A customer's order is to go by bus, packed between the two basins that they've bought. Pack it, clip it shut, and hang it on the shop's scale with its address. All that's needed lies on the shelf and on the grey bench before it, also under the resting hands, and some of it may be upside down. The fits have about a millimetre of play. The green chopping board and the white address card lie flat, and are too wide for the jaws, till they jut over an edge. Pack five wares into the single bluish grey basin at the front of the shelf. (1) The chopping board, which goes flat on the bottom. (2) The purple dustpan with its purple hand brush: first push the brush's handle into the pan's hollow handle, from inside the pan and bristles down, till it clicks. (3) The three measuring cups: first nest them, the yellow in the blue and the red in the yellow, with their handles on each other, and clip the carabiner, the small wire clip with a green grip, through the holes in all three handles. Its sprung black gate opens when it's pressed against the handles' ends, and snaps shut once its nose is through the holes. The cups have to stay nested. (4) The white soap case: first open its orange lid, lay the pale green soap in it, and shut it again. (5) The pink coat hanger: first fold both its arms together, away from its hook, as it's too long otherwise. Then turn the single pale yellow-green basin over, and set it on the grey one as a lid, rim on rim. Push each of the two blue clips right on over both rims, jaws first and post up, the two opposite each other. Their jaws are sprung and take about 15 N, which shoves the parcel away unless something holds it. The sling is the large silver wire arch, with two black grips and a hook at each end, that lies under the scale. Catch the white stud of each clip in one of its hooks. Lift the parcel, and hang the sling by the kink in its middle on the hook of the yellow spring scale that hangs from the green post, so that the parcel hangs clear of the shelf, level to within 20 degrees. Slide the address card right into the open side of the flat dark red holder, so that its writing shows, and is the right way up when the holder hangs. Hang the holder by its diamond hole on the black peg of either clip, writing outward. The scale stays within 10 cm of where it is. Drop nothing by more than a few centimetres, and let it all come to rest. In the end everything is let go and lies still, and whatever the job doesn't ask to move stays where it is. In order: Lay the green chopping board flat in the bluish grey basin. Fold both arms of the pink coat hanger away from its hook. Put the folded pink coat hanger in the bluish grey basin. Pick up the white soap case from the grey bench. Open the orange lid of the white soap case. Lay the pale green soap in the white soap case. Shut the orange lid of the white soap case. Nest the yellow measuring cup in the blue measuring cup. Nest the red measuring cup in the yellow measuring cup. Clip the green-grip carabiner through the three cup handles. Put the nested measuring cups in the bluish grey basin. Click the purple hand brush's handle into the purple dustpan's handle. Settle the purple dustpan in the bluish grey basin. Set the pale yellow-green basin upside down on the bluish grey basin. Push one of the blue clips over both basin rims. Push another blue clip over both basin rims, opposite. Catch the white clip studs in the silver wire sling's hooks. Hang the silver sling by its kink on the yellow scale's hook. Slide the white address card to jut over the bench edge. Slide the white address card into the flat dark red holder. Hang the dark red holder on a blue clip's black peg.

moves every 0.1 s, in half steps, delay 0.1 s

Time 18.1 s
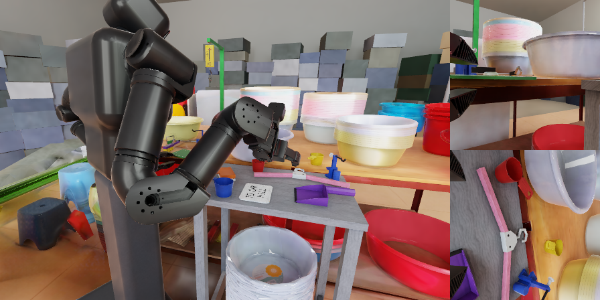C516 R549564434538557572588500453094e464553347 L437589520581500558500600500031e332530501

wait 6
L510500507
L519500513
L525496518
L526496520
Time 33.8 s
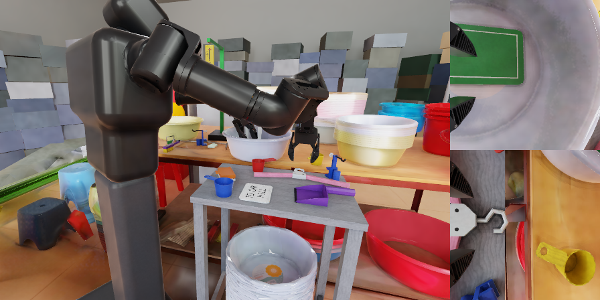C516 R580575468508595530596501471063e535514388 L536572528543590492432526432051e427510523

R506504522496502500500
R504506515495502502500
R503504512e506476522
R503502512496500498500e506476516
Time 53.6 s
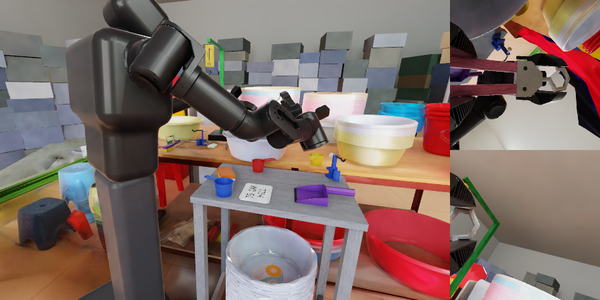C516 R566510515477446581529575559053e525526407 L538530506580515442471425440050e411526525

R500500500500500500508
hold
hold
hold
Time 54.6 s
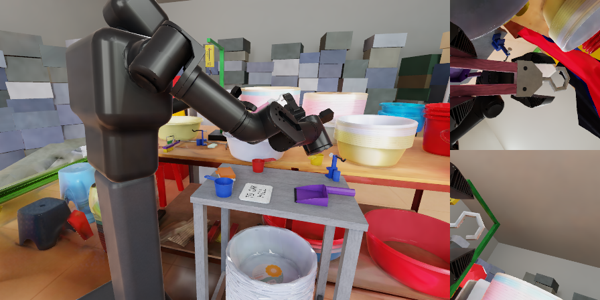C516 R569514509477445581529575559061e525527404 L538530505580515442471425440050e411526525

R502518481
R504520482
R501516487
R500512489
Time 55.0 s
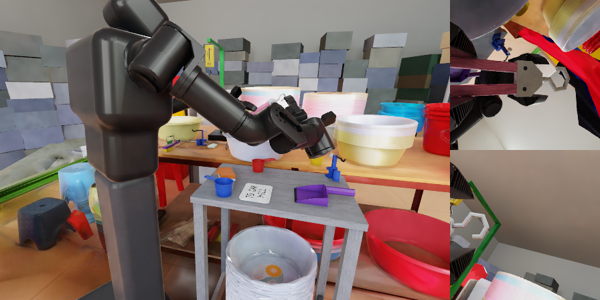C516 R569516506477445580529575560061e525527402 L538530505580515442471425440050e411526525

R500514489
R500512489
R502510490
R502512490
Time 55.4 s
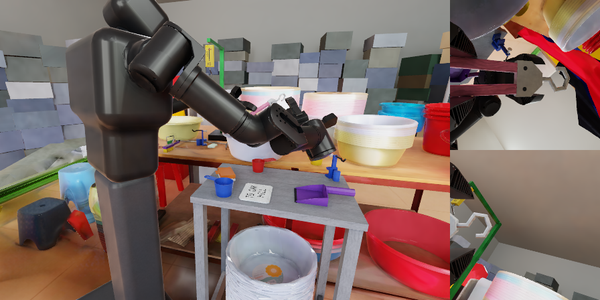C516 R570517504477445580529575559061e526528401 L538530505580515442471425440050e411526525

R501510494
R499508497
R498506499
R498504499
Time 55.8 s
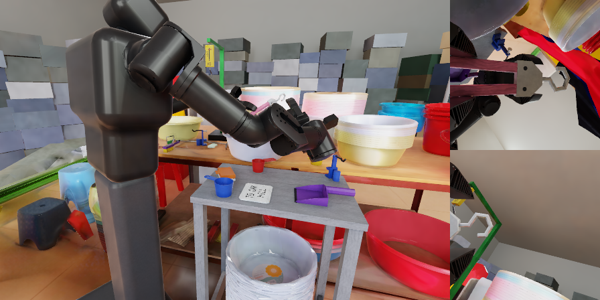C516 R570518503477445581529575559061e526528400 L538530505580515442471425440050e410526525

R498504499
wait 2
L502516516508494501490e495500502
L506552560523478508490e477504507
L504588611537460514490e460508511
L490600636545452518490e449510512
L480582625539456515490e452508509
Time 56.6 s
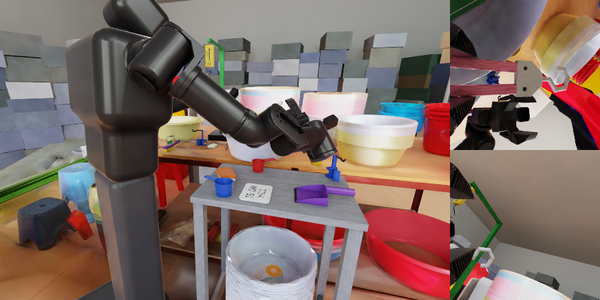C516 R570518503477446581529575559061e526528400 L539545526589534470495442419050e405527526

L481548579526472509490e467506505
L490520528511490505490e486502502
L498504504
hold
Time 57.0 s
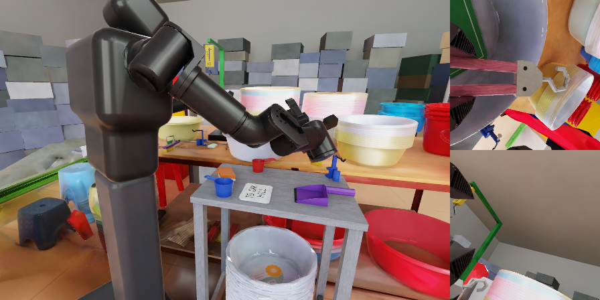C516 R570518503477446581529575559061e526528400 L537551536590540485508451413050e401527527

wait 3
L504512502502500505490e509498500
L516540498505498518490e537490495
L529570489512498536490e573478488
L530586482519500550490e602460482
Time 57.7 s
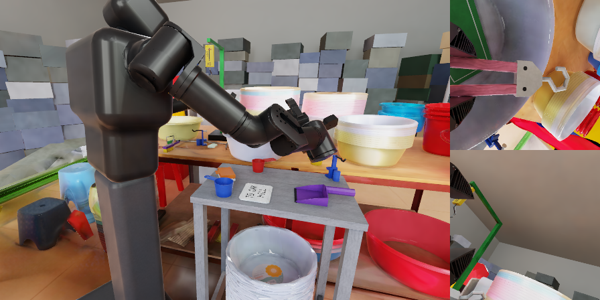C516 R570518503477446581529575559061e526528400 L539560536583554489516457411050e408524526

L519578487528502556490e614444474
L500560496535504559490e611434466
L484536506538504554490e598434462
L479510513534502541490e572444466
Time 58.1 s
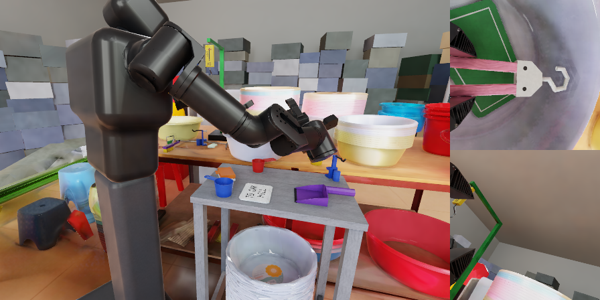C516 R570518503477446581529575559061e526528400 L539574535554584505526489404050e428515520

L482502512521500527490e543462477
L494498504509500510490e517484490
hold
hold
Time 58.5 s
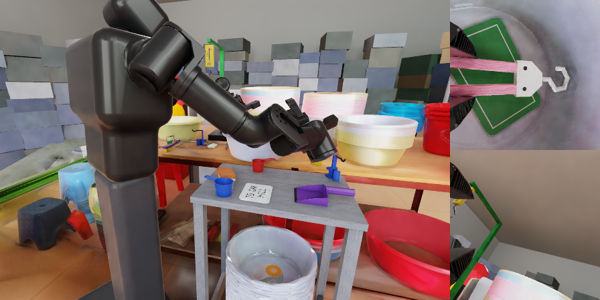C516 R570518503477446581529575559061e526528400 L537574537544589513527501404050e435509517

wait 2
L499514497
L499526497
L499532497
L499530497
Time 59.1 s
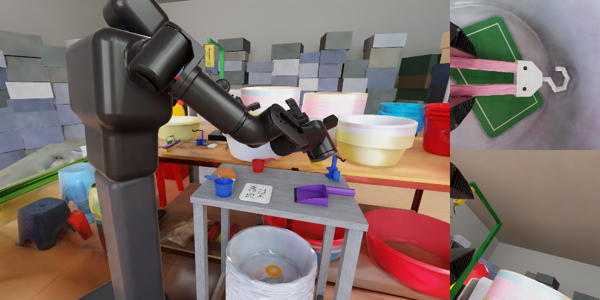C516 R570518503477446581529575559061e526528400 L537577537544589513526501404050e435510516

L498530499
L499532497e497500501
L499530497e499498502
L496526509
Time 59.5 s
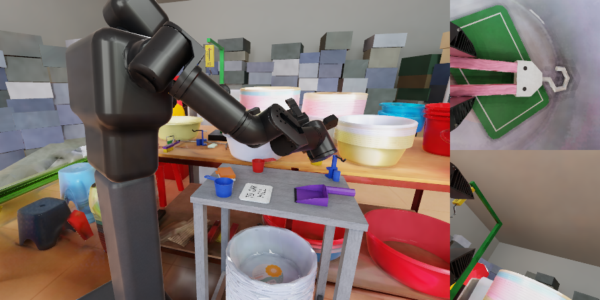C516 R570518503477446581529575559061e526528400 L537584535544589513526501403050e435511516

L499522508
L500516504500500500514
L497508501500500500512
L501502498500500500510
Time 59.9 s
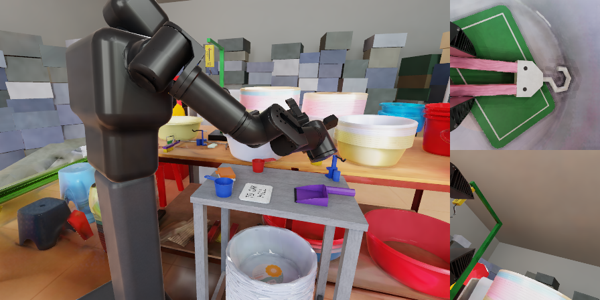C516 R570518503477446581529575559061e526528400 L537586537544589513526502403057e435511516

hold
hold
hold
hold
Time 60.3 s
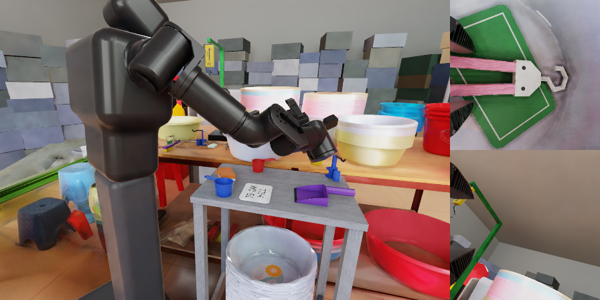C516 R570518503477446581529575559061e526528400 L537586536544589513526501403060e435511516

hold
L500490500
L500478500
L500468500
L501466503
L500476504
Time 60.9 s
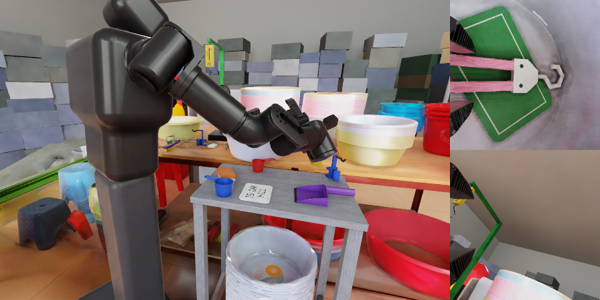C516 R570518503477446581529575559061e526528400 L537582536544589513526501403060e435510517

L500476504
L498472504
L501466503
L501466503e497474512
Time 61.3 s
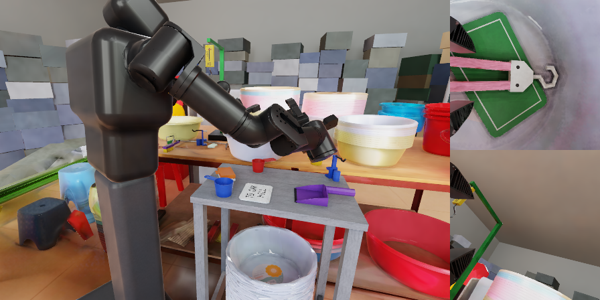C516 R570518503477446581529575559061e526528400 L537577536544589513526501403060e435508517

L499478502e497476512
L497490512
L498498505
L498498504
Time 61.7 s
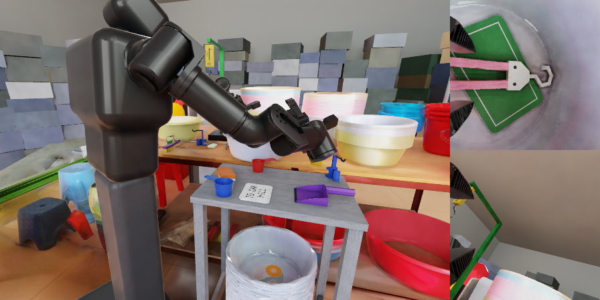C516 R570518503477446581529575559061e525528400 L537574536544589513526501403060e434505519

L498498504
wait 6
R478506490505498485500
R456512481509496469500
R447516477510496463500
R447516477508496462500
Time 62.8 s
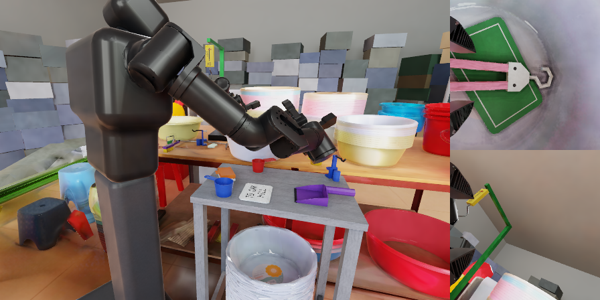C516 R563520500466447577541565563061e525530397 L537574536544589513526501403060e434505519

R448516475510496463500
R448516475510496463500
R447518477510494463500
R448516475510494463500
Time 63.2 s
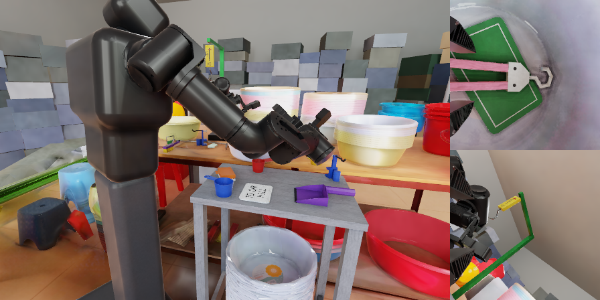C516 R553523495449453573555547569061e523533391 L537574536544589513526501403060e434505519

R450516476510494463500
R449516473510494463500
R450516476509494465500
R450518476510494463500
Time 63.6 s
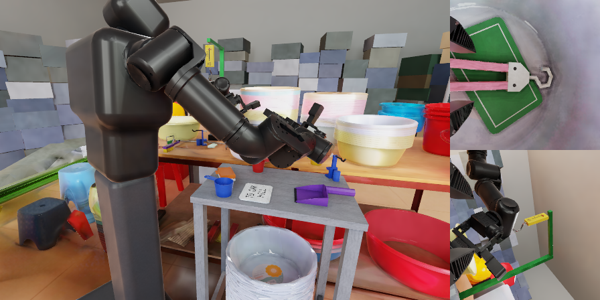C516 R542526489435464568563525573061e523535386 L537574536544589513526501403060e434505519

R452518475512494464496
R452518475512492464500
R454520475512492464495
R454520475511492465500
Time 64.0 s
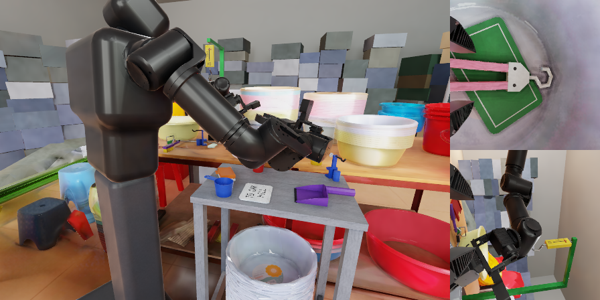C516 R533530484424479562563501577057e522536382 L537574536544589513526501403060e434505519

R457522474511492465500
R457520474512492464500
R458520475512492464500
R458522475512490464500
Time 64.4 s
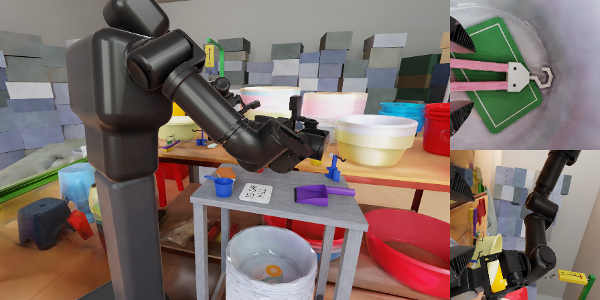C516 R524535479418495557556478580056e521536378 L537574536544589513526501403060e434505519

R461522474511490465495
R463522475511490465495
R465524476512488464495
R465522476513488464500
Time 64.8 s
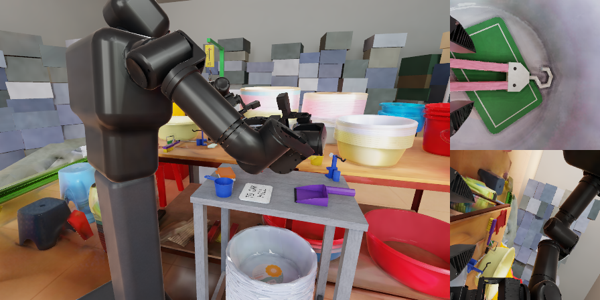C516 R517540474415513551541457580051e521535374 L537574536544589513526501403060e434505519

R467522475513488466500e511482481
R469524476513488466500e513480480
R471524476512486464500
R470522478513486466500
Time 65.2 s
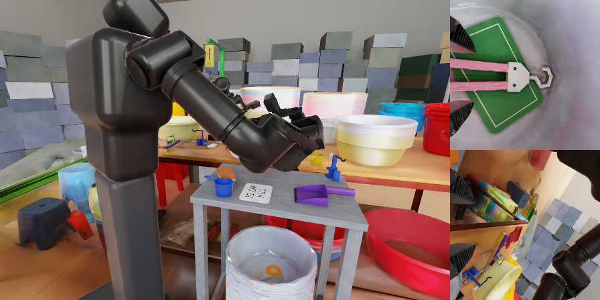C516 R510545469416531545521442579050e522533371 L537574536544589513526501403060e434505519

R475522478515486467495
R477524477515486467495
R482522477515484467495e510482487
R482520477512484468500e512480488
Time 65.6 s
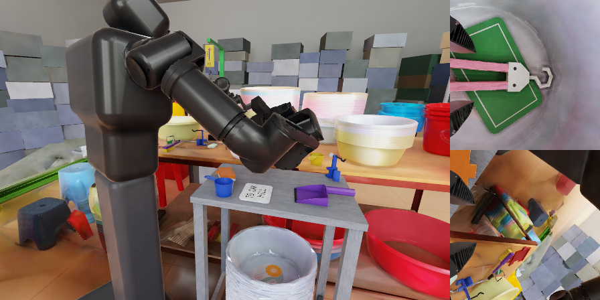C516 R505550464421547541497431573045e523532369 L537574536544589513526501403060e434505519

R484522478512482468500
R484522478514480469500
R489522480512480468500
R489522480512480468500
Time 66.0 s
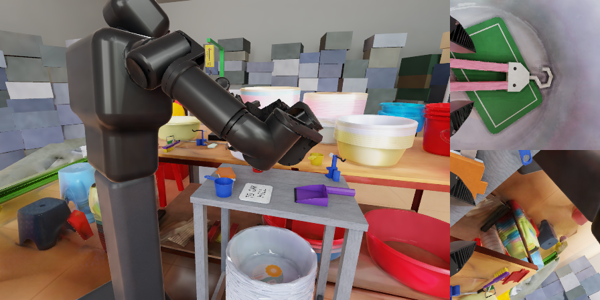C516 R502556459429561535471430565044e524530367 L537574536544589513526501403060e434505519

R493520482514480469500e508488497
R493518482514480469500e509486495
R497518481511478470500
R496518483511476470500
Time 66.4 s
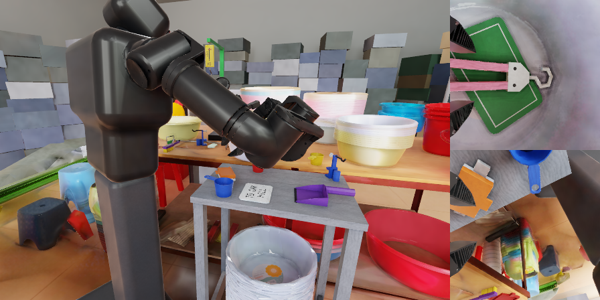C516 R501560454440574531446434552044e525529367 L537574536544589513526501403060e434505519

R500520485509476469500
R499516487511476470500
R501516487511476470500
R501516487510476472500e510486502
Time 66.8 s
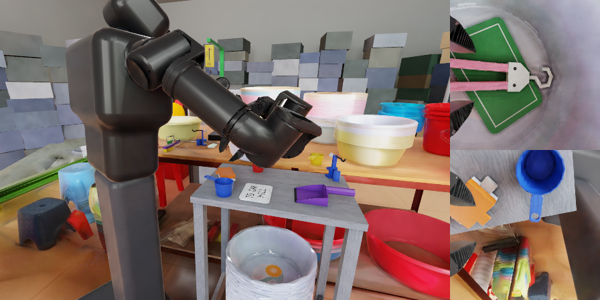C516 R501565451452584527424446536044e525528368 L537574536544589513526501403060e434505519

R503516488508474471500e514482504
R506516487507474470500
R505518489508474471500
R505516489508474471500
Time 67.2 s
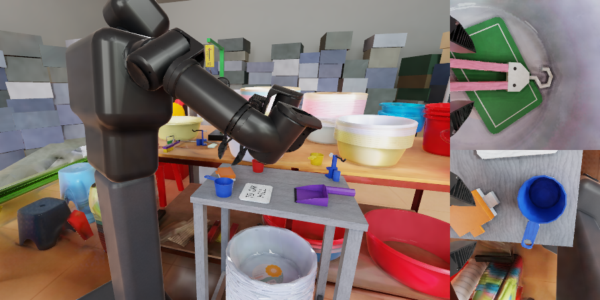C516 R502569448467591524409462518044e527527369 L537574536544589513526501403060e434505519

R506514492508474471500e508490506
R506516492508472473500e509488504
R505506493503484484500
R502506496502486486500
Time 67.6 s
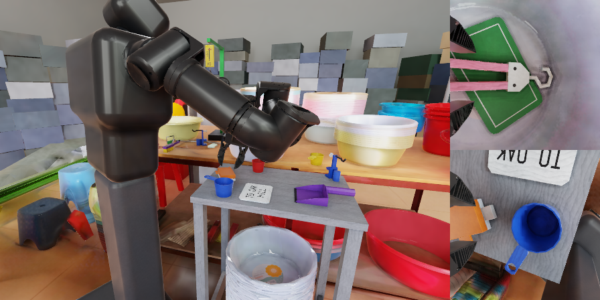C516 R503572446479595524403478501044e528525370 L537574536544589513526501403060e434505519

R506508496504484480500
R505506493505482483500
R502504496502490490500
R505502498503490488500
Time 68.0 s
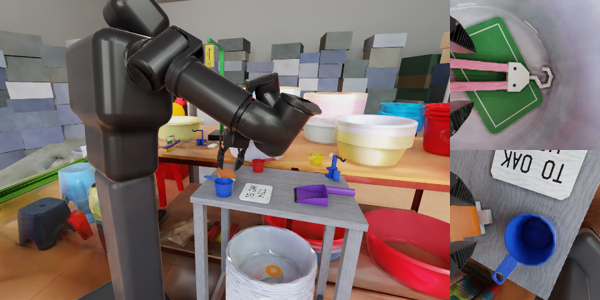C516 R504574445487596524401489491044e530522369 L537574536544589513526501403060e434505519

R504506495504486486500
R505506493503484484500
R504506495502488486500
R501502498502494495500
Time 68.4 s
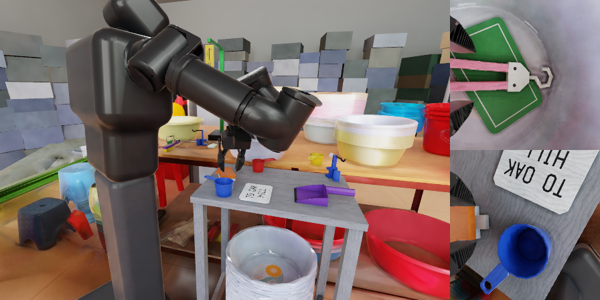C516 R505576444494597525402499482044e531519368 L537574536544589513526501403060e434505519

hold
hold
hold
hold
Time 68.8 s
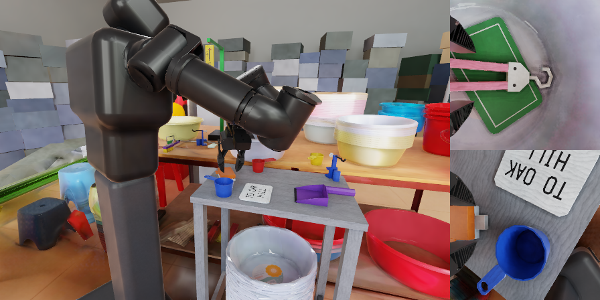C516 R505576444494596526402499481044e530520368 L537574536544589513526501403060e434505519

R501524507
R501550513499500497500
R493546510
R491536505
R496530505e501500498
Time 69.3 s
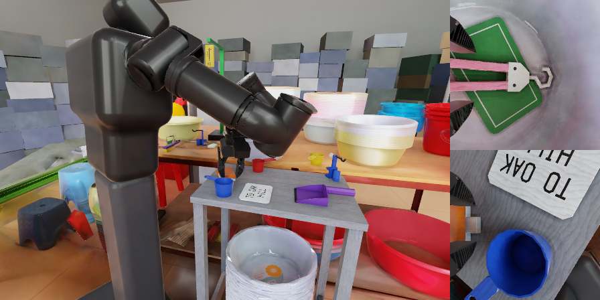C516 R505585446496597526402501481044e529523369 L537574536544589513526501403060e434505519

R497528507e503494497
R498514504500500500460
R497504501500500500460
R500500500500500500468
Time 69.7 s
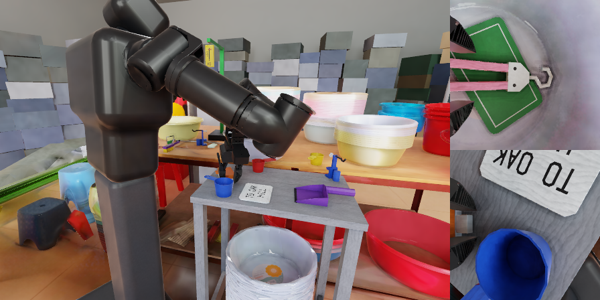C516 R505588447495597526402500481023e529522369 L537574536544589513526501403060e434505519

R500500500500500500478
R500500500500500500478
R500500500500500500478
R499480502
R499460502
R507450505
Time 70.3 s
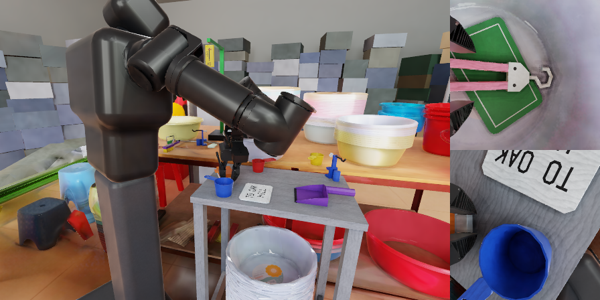C516 R504584447494597525402499481024e531520369 L537574536544589513526501403060e434505519

R507452503e527440503
R505472502e518454499
R504490500
hold
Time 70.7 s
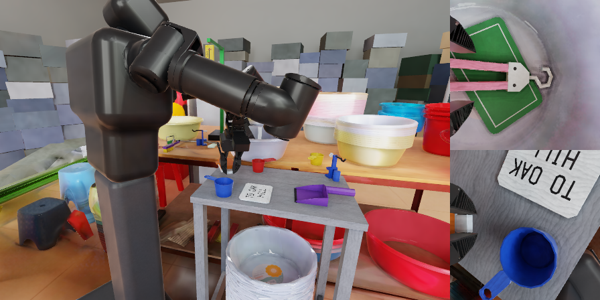C516 R505578447495597525402500482024e534513369 L537574536544589513526501403060e434505519

hold
hold
R499490493506498501490 L503496503503502497500
R496482485513498501490 L503492508508506492500
R495478481513498501490 L503494508510508491500
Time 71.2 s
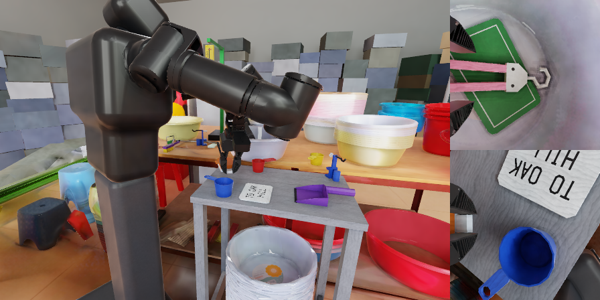C516 R505576446494595530402500481024e533511365 L537572537547587515524503403060e433505520

R494478480513496501490e492456438 L502498505508508492500
R495478482514498502490e490444432 L504498502508508492500
R495484482511498500490 L500498504507504494500
R496484485507494499490 L499500502507504494500
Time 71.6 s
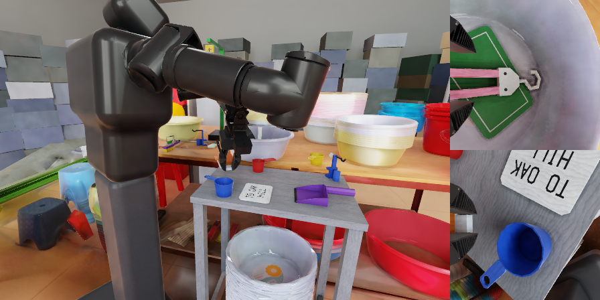C516 R504572442493592538402501479024e531503352 L538571539552583518520508402060e428507523

R496478485506492501490 L500496504508506492500
R499474487509492500490 L498496504508506492500
R499474487509492500490 L499496502508506492500
R496476483509492500490 L499498502510508493500e478498514
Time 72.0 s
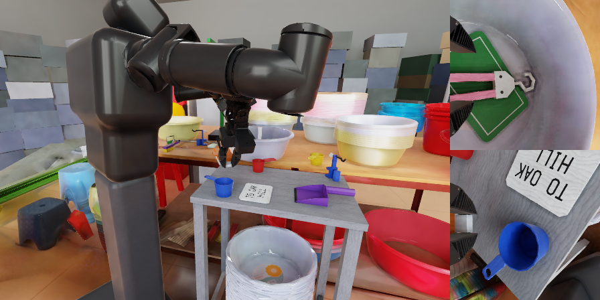C516 R503567439490590543404502473024e528495344 L538569541558579521517513402060e424508526

R498476486509492500490 L499498502509508495500e481496513
R496482500504488500490 L496490505510508491493
R497486516501484498490 L496484505512508488493
R499484528501482498490 L492492503511508490495
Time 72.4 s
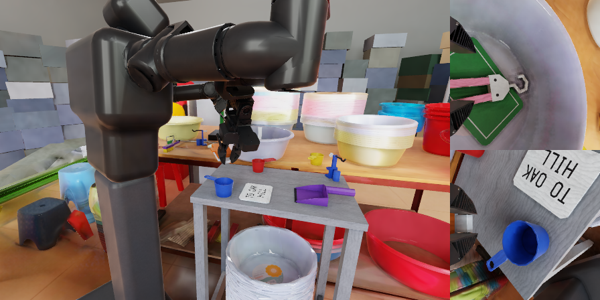C516 R502564439486588544407503464024e526490340 L538566542564573524513520403056e419509529

R502482531501484498490 L494492499510510491500
R501488522503490499490 L495496498507506494500
R500494524501492498490 L495498498506504496493
R498498525498492499490 L493496497507506494493
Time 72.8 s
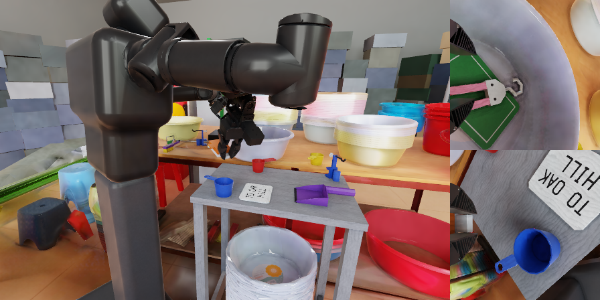C516 R502562443483589542410504456024e529496347 L537564543569568525510526404054e414510531

R496496533500490500490 L489496500507506494494
R498500530498490499490 L490496498507504494500
R495500531498490499490 L493496497507506494500
R495500531498490499490 L491496496507506494500
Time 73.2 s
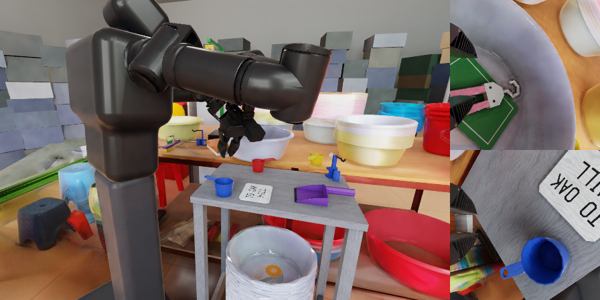C516 R501562449480589540414504449024e533502356 L536562543573562526508531405048e409510533

R495500531496490498490e517500547 L490496498507504494500
R497500521e513488530 L495498498
R500500520499496497490 L493498497503504497493
R496502524499494497490 L489494495506506496493
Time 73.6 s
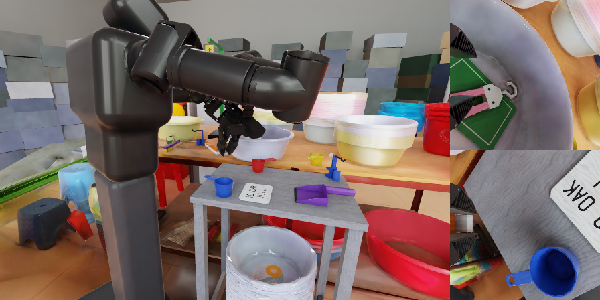C516 R500562454479590537417504445024e535503365 L534560543576559527507535406047e406510534

R493502530498492499490 L485494495506506496494
R493502530496492498490 L487494494507504494500
R494502528496492498490e510482542 L487494494507504494500
R494502528498492499490e511474535 L488496493504506495500
